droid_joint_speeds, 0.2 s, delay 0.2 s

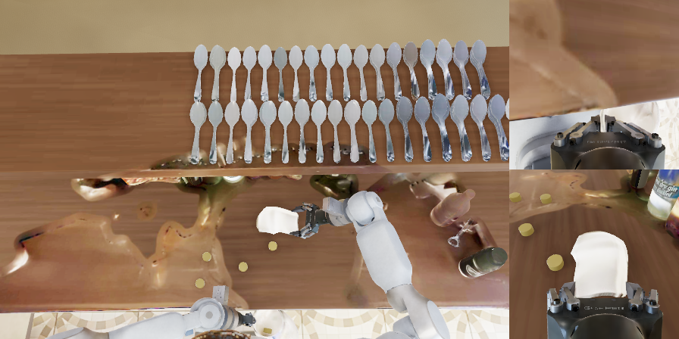R joints -46 52 1 74 -1 -7 -69, 474 -179 19, 13 67 -73, 98 -18 1, 75. L joints 56 -53 44 -108 -104 19 -49, 174 -40 -75, 3 -43 -90, -9 -90 42, 8. Camera 40 -43 1380, 43 -2 -91, -5 -100 0

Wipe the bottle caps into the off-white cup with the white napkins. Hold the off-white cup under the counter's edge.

[-0.28, -0.12, 0.07, 0.30, 0.04, -0.06, 0.12, 0.66, 0.00, -0.01, 0.00, 0.01, 0.00, 0.00, -0.01, 1.00]
